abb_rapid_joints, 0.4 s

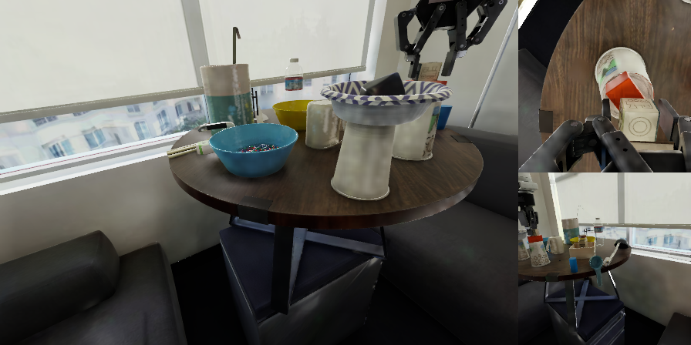R joints 11 -35 -7 -138 -5 103 58, 365 8 160, -2 0 -100, 78 63 -1, 49. Camera 193 490 196, 75 -47 -47, -56 -82 -7
MoveAbsJ [10.6,-35.3,-6.8,-138.3,-5.5,103.0,58.1], vmax, fine, tool0;
g_MoveTo 48.8;

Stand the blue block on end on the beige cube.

MoveAbsJ [9.9,-31.9,-9.1,-129.8,-6.9,99.1,55.0], vmax, fine, tool0;
g_MoveTo 58.4;
